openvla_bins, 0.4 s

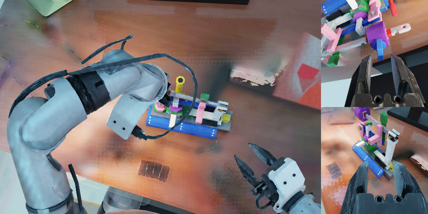R 166 90 777, -59 -64 50, 78 -61 14, 33. L -3 -44 790, 17 -4 99, -83 -54 12, 27. Camera 961, 0 -23 -97

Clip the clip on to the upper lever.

128 128 128 128 128 128 103 60 140 121 95 116 54 84
